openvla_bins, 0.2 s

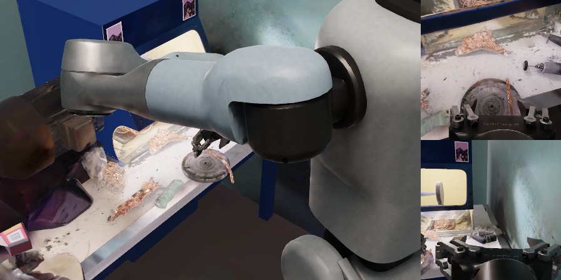R 239 -109 1329, -60 -24 77, 78 -37 49, 104. L -6 28 1356, -26 49 83, 83 -32 45, 71. Camera 877, 0 -80 -60

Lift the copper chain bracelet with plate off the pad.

128 128 128 128 128 128 255 145 128 115 122 135 129 91
